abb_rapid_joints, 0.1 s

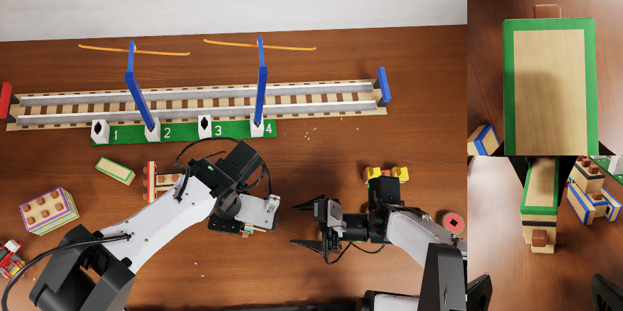R joints -9 85 24 -28 -69 -89, 195 -118 77, 15 93 -35, 99 -16 -1, 70. L joints -42 98 64 -49 11 60, 218 7 71, -5 -23 -97, -97 24 -1, 31. Camera 29 22 899, 37 -1 -93, -4 -100 0
T_ROB_R: MoveAbsJ [-9.0,85.0,23.9,-28.2,-69.3,-89.2], vmax, fine, tool0;
T_ROB_R: g_MoveTo 70.0;
T_ROB_L: MoveAbsJ [-42.2,98.2,64.3,-48.9,10.8,60.4], vmax, fine, tool0;
T_ROB_L: g_MoveTo 31.5;

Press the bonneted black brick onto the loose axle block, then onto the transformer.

T_ROB_R: g_MoveTo 70.7;
T_ROB_L: MoveAbsJ [-42.3,98.3,64.3,-48.9,11.6,59.9], vmax, fine, tool0;
T_ROB_L: g_MoveTo 0.0;
